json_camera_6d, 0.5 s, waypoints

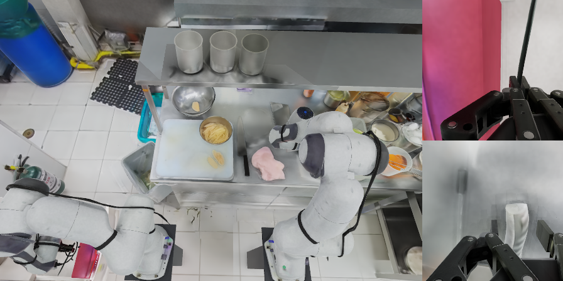R 398 13 1332, 3 37 93, -98 19 -4, 52. L -719 565 1262, 19 53 83, -98 6 19, 6. Camera 1218, 1 -46 -89
{"right": {"position": [0.398, 0.013, 1.332], "rotation": [0.188, 0.909, -0.373, -0.982, 0.187, -0.039], "gripper": 0.052}, "left": {"position": [-0.719, 0.565, 1.262], "rotation": [-0.047, 0.847, -0.530, -0.981, 0.062, 0.186], "gripper": 0.006}}

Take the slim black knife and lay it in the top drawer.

{"right": {"position": [0.399, 0.015, 1.350], "rotation": [0.180, 0.910, -0.374, -0.983, 0.178, -0.041], "gripper": 0.052}, "left": {"position": [-0.719, 0.610, 1.359], "rotation": [0.000, 0.927, -0.376, -0.950, 0.117, 0.288], "gripper": 0.000}}
